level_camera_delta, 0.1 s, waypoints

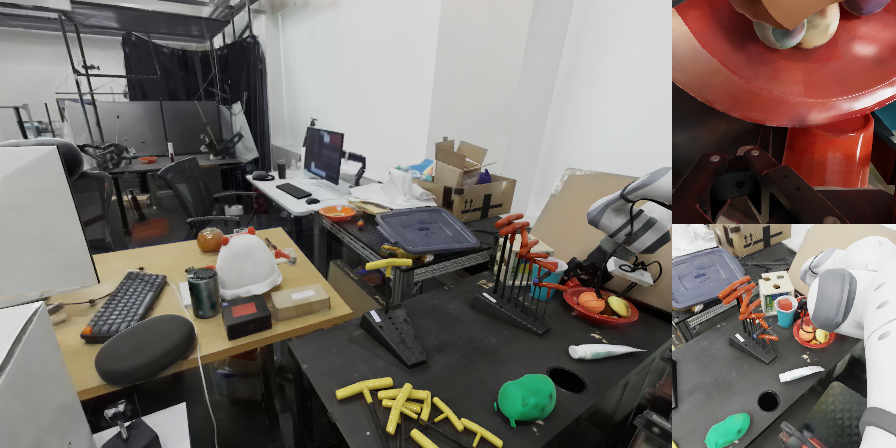R 787 581 943, -35 90 26, -93 -37 2, 71. Camera 611, 0 36 93, 100 -1 0

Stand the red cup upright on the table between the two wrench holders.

R498503507502501501501
